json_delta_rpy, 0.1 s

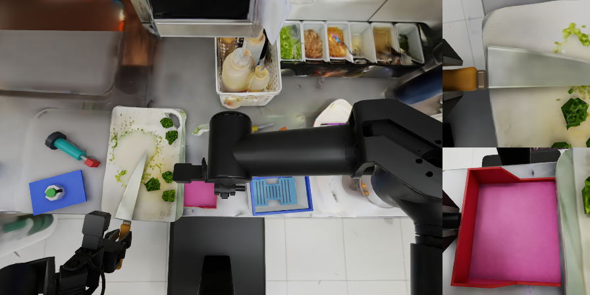R 263 -25 33, -26 -2 -97, 97 -3 -26, 18. L 121 278 35, 21 -4 -98, -18 -98 0, 29. Camera 293 -6 707, 14 -1 -99, 0 -100 1

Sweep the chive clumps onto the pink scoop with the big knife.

{"right": {"grip": 0.00}, "left": {"position": {"x": 0.0, "y": 0.0, "z": -2.3}, "grip": 0.18}}
